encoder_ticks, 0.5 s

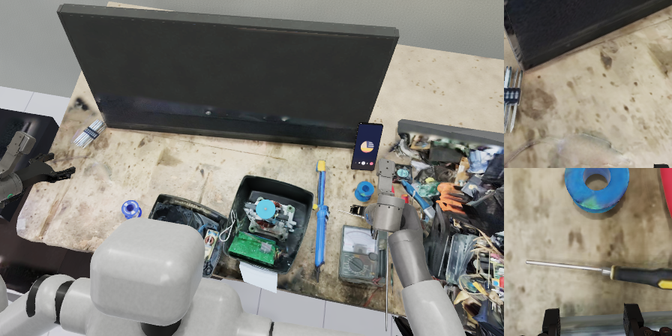R joints 67 87 -73 -107 122 55 -36, 428 -393 93, 41 4 -91, 1 -100 -4, 42. L joints 24 42 -58 -118 -16 58 -69, 363 436 189, 76 -31 -56, -37 -93 2, 72. Camera -110 -185 1237, 47 10 -88, 20 -98 0
2806,3035,1217,827,3442,2670,1639,42,2324,2526,1390,707,1864,2709,1263,72

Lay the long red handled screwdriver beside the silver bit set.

3007,3015,999,997,3206,2705,1898,43,2324,2526,1390,707,1864,2709,1263,72
